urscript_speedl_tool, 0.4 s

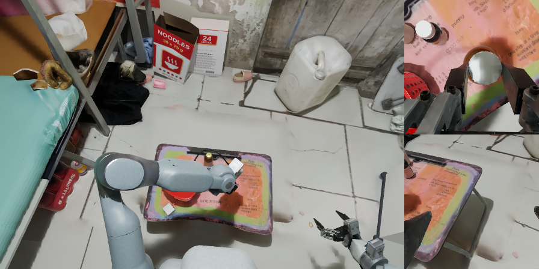R 517 1015 207, -25 57 78, 95 1 30, 101. L 151 1080 358, 23 94 25, 73 1 -69, 32. Camera 1304, 2 87 49, 100 -2 0

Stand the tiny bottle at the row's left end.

speedl(in_tool([0.000, 0.000, 0.000, 0.00, 0.00, 0.00]), a=5) # right
rq_move(0) # right
speedl(in_tool([-0.022, 0.110, 0.044, -0.06, 0.01, 0.15]), a=5) # left
rq_move(214) # left
